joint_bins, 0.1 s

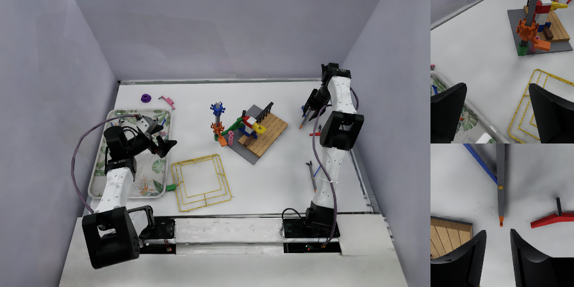R joints -12 147 142 -76 -6 21, 489 -379 68, 15 6 -99, -52 -84 -13, 31. L joints 13 59 29 15 60 15, 305 231 201, 66 -74 -14, -75 -67 1, 82. Camera -173 54 959, 50 0 -87, -1 -100 0

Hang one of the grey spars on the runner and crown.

128 129 129 127 128 128 95 128 128 128 128 128 128 254
